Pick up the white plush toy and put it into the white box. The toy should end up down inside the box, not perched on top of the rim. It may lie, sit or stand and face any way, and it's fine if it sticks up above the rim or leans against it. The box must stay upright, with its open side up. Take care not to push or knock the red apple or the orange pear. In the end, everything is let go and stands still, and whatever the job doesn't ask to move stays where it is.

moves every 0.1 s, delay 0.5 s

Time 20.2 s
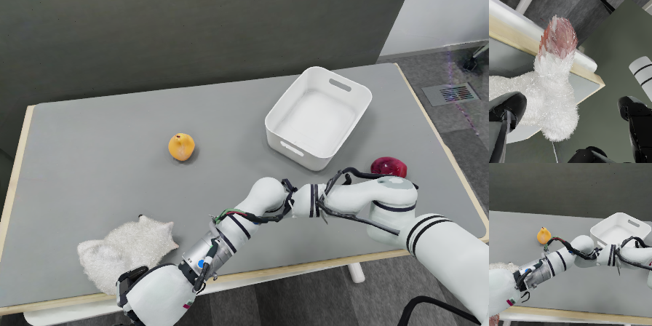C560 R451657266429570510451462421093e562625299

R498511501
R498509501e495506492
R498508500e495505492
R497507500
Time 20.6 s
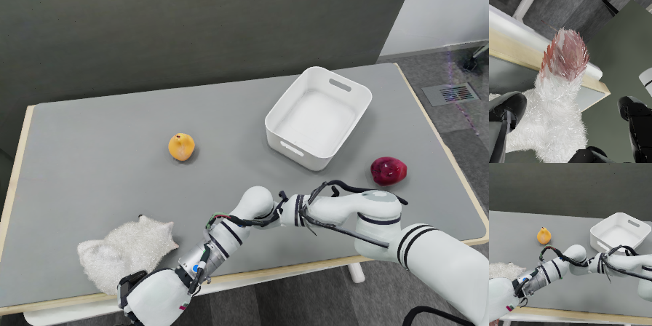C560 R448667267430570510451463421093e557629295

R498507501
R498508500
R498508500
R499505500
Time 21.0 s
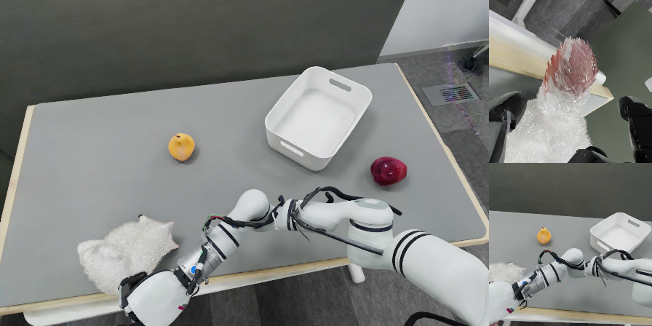C560 R446672267430571510451463421093e553630292

R500502501500501500460
R500500500500500500460
R501500500500500500460
R501500500500500500460
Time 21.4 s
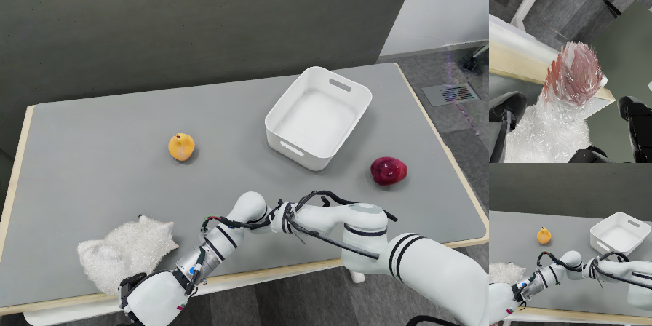C560 R445675267430571510451463421093e551631290

R500501500500500500460
R500501500500500500461
R500501500500500500463
R500500500500500500463
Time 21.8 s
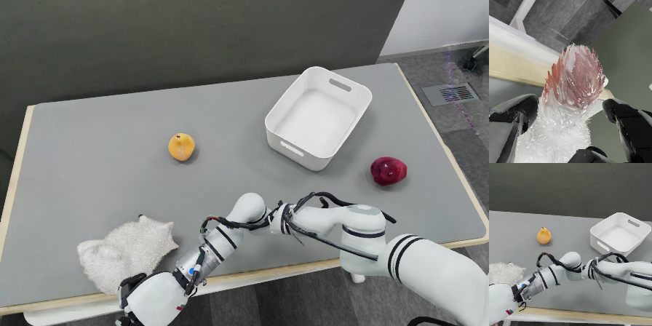C560 R445675267430571510451462421060e550631290

R500500500500500500463
hold
hold
hold
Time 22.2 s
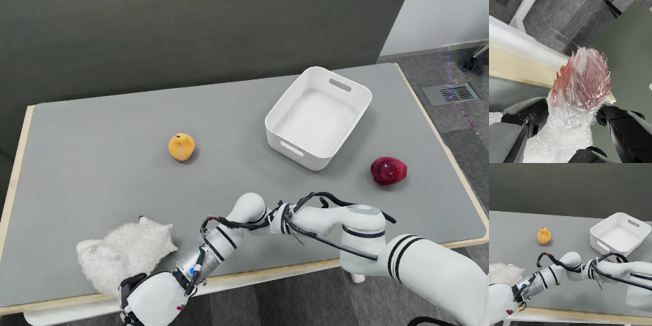C560 R445675267430571510451463421040e551631290

hold
R501488500
R502476500
R502457499
R503445498
R501462497501499503490
R499486497
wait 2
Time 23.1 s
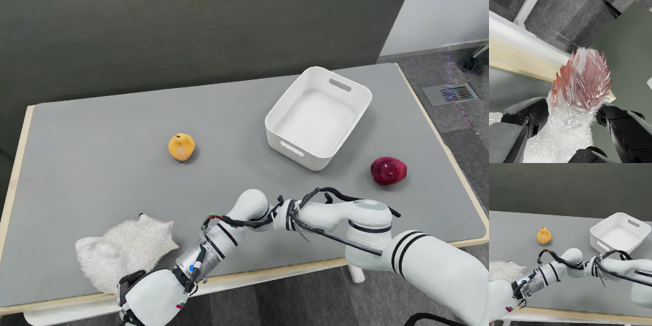C560 R446670268431572510449463422040e554630292

hold
R502491503499504500490
R503482505497508501490
R508475512495511503490
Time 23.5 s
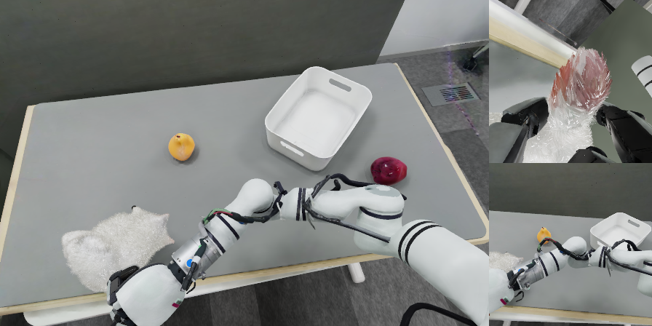C560 R447658267430571510451462422040e558627297

R514474519494513503490
R517478525494514503490
R518481525494513503490
R515486522495511502490
R515487523495511503490
R518487525494512503490
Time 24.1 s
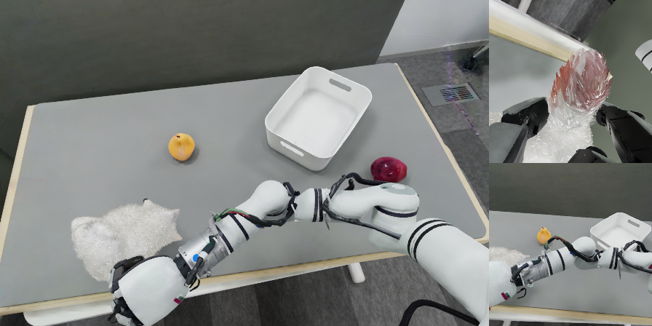C560 R450652271431571515441457431040e566627298

R516490525494512502490
R516489525494512502490
R519489527494513502490
R517490525496512502490
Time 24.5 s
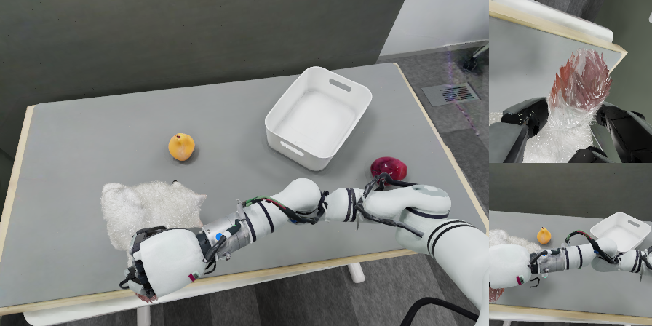C560 R456646281432570521432451446040e578628297

R516490524495511503490
R518490527494512503490
R517492527495512502490
R517491526495512502490
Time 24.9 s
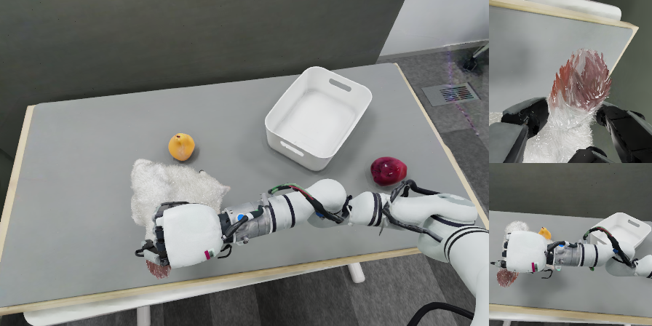C560 R464643292435571526425445464040e588629293

R519491527495513502490
R517491526496512502490
R517491525495512502490
R519491528494513503490
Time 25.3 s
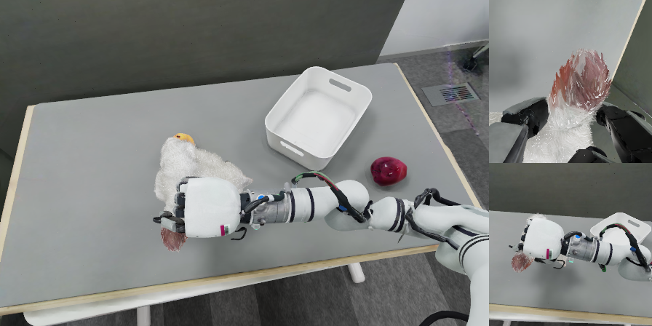C560 R471640302438572532422440482039e596630288

R517492526495511502490
R517492525495512502490
R519492527495513502490
R517493525495511502490
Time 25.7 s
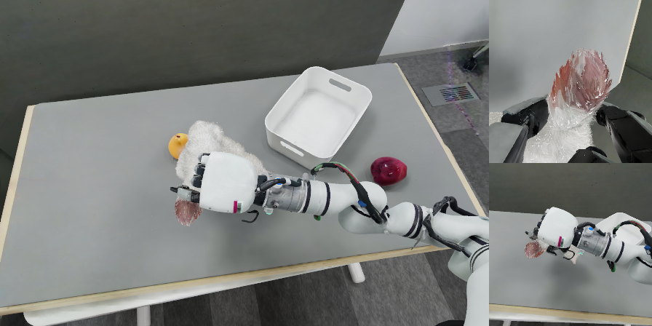C560 R478637313443573536421438501039e601631283

R517492526495512503490
R519492528494513503490
R517493525495512502490
R517492525496512502490
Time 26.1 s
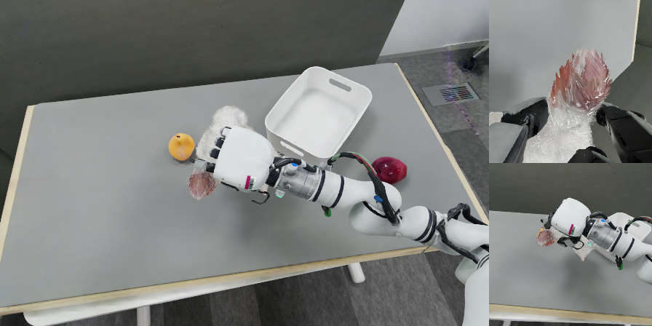C560 R486635324448575540425437519039e604632280

R518492526494512502490
R517493525495511502490
R518492526496512502490
R519492528494513502490
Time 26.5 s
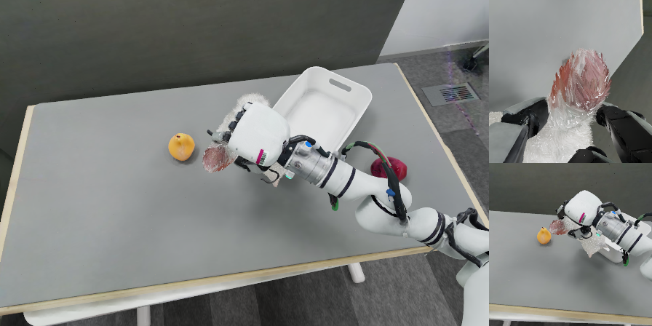C560 R493633335453577542432437538039e605632277

R517492526495512502490
R517492525496512502490e491502506
R518492527494513503490
R517492526495511502490
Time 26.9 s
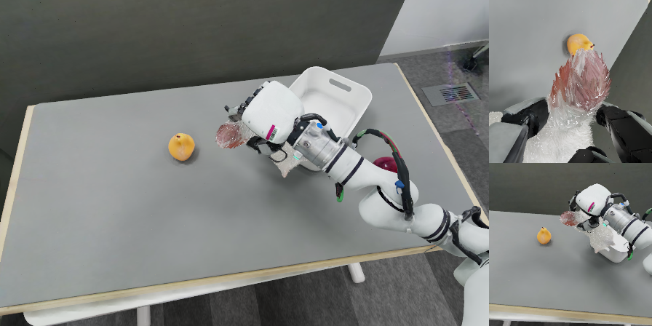C560 R500631345458580544440440553039e604632278

R518493526495512502490
R520494528494513502490
R517494526495512502490
R518494527495512502490e484500511
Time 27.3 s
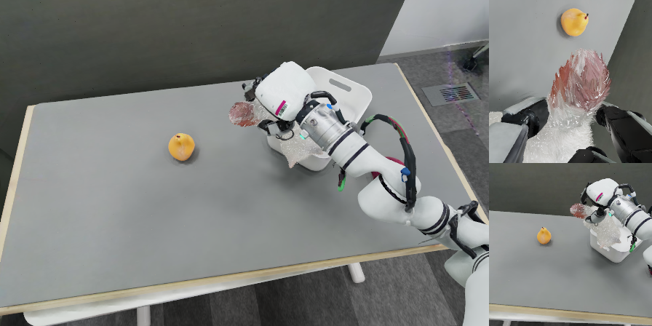C560 R508629356464583544453444568039e601632281

R519494528494513502490
R518494526495512502490
R517495526495512502490
R519496528494513503490
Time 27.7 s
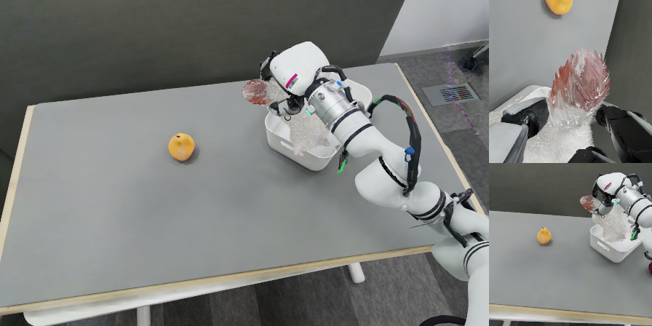C560 R515627366470585542467449579039e597631286

R518496526495512502490
R518497526495512502490
R519497528494513502490
R518498525494512502490
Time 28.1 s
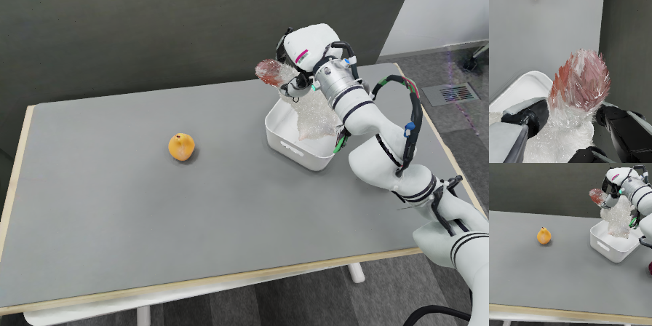C560 R522625377475588540482455588039e590630291

R517502525494512502490
R518507527494513502490
R512520518496509501490
R504533506498503500490
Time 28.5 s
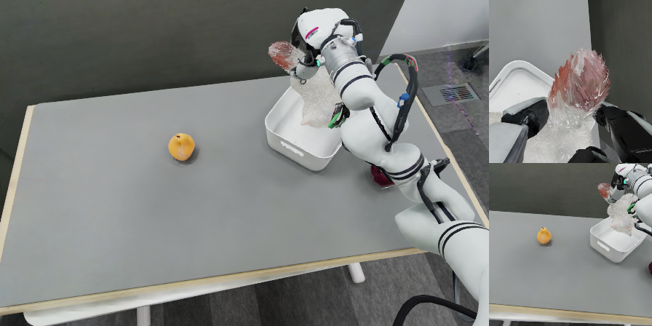C560 R530624388479590537500462592039e583627297

R499535501498500500490
R500532501
R499529501
R499529500
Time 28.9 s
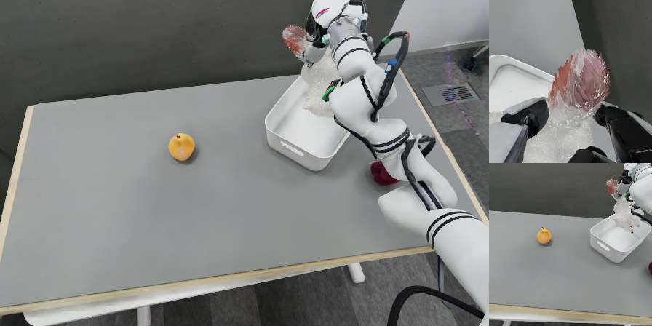C560 R537626398483593534517469594039e575624301

R499523500
R500513500
R500511500
R500509501
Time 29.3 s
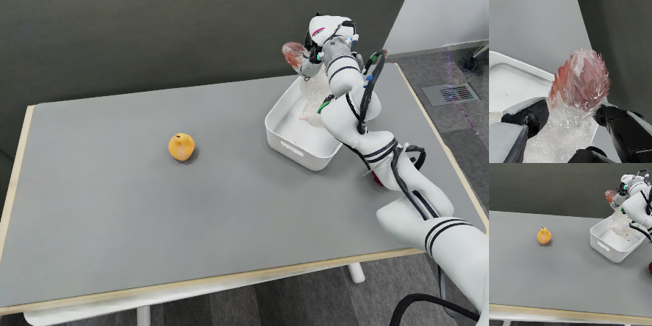C560 R538639399483593532519471594039e575628298

R499511500
R499508500
R499507501
R500507501
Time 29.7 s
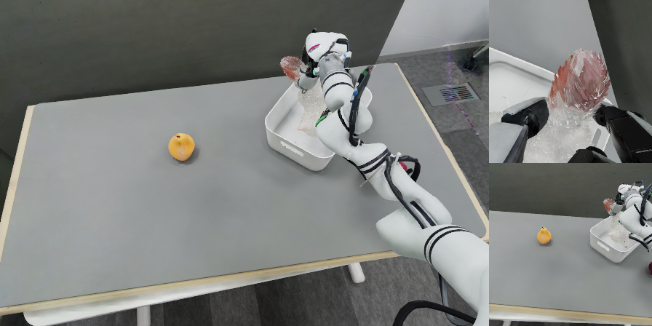C560 R538648399484593532519471594039e576631295

R500507500
R500507500
R499505500
R500503499
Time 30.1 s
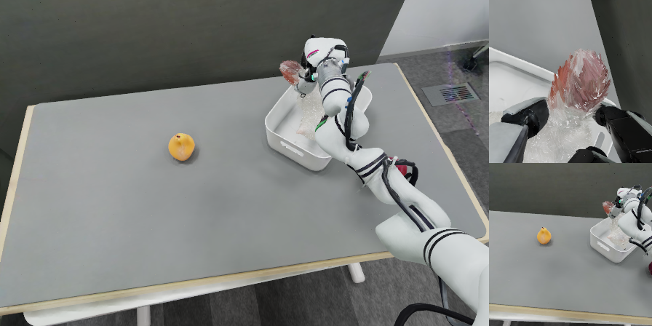C560 R538652399484593532519471594039e575632293

R501503499
R501502499
R501502500
R501502500
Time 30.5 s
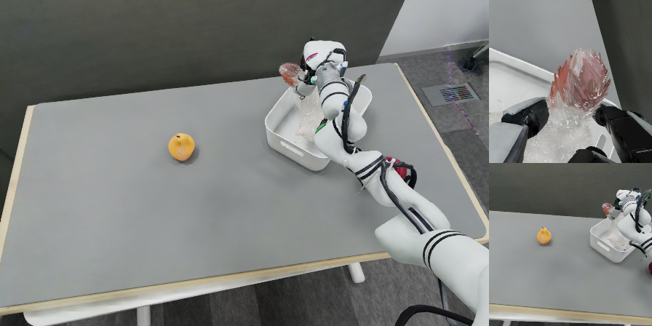C560 R537654400484593533518470594039e575633293

R501502500
R501502500
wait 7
R500499500500500500538
R500499500500500500538
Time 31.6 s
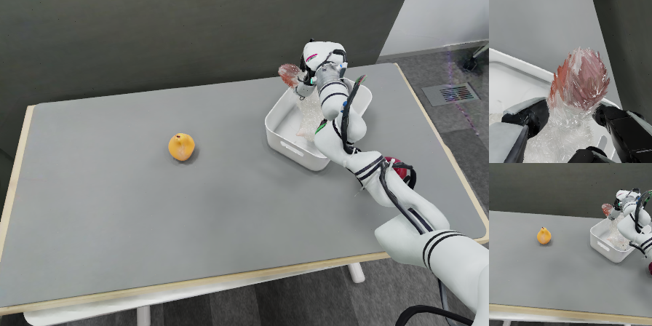C560 R537654400483593532518471594038e575633292

R499499500500500500531
R498497500501500500518
R498498500501500500511
R498498500501500501507
R499499500500500500506
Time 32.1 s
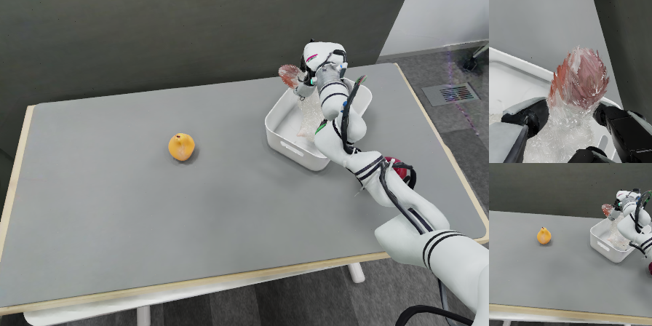C560 R538655399484593532519471594047e575633292

R499499500500500500505
hold
R501486498
R502472495
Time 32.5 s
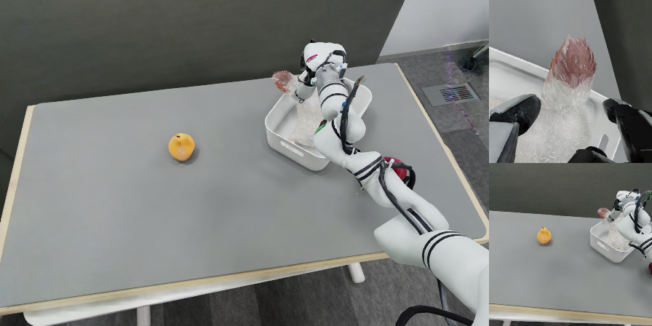C560 R538655399484593532519471594067e575633292

R505453492
R505445487
R507444483
R508448480
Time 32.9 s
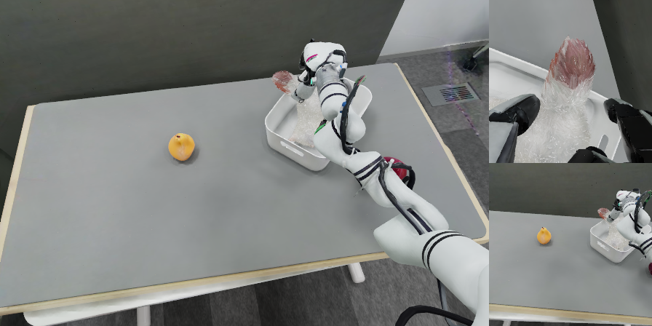C560 R538654399484593532519472594068e575633293

R505471488
R501489497
R501502499
hold
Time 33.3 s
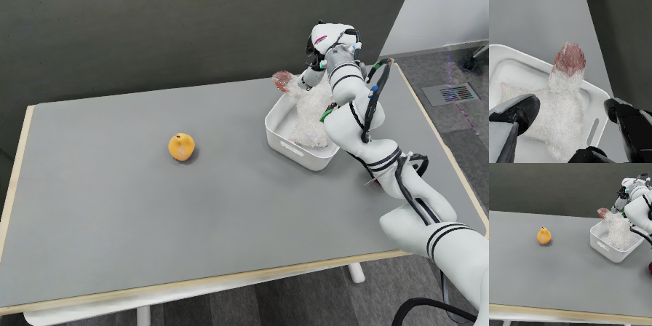C560 R539637394484594531519472594068e577629296

hold
hold
hold
hold
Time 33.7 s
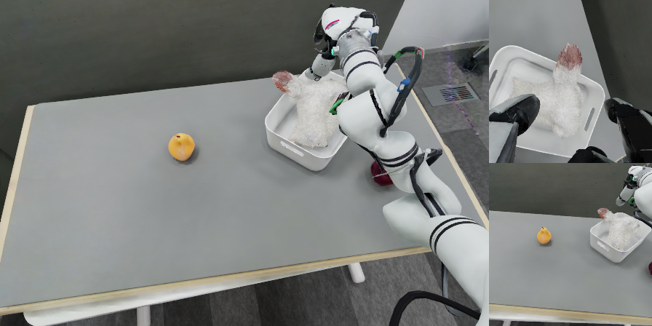C560 R541626390483593532519471594068e578626299

hold
hold
hold
hold
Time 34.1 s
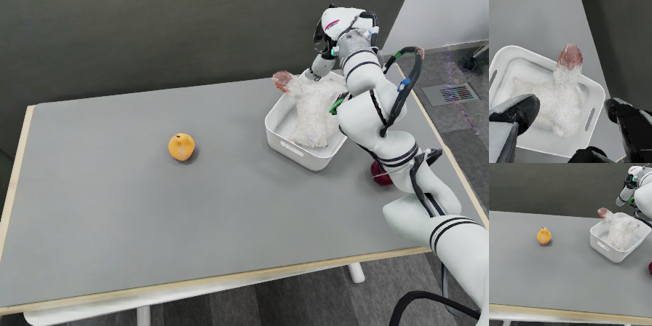C560 R541627390483593532519471594068e578626299

hold
hold
hold
hold
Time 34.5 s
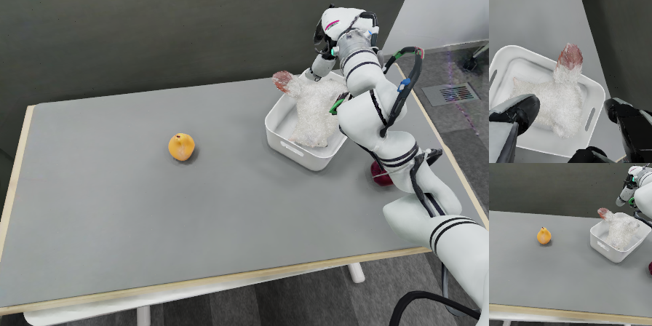C560 R541627390483593532519471594068e578626299

done
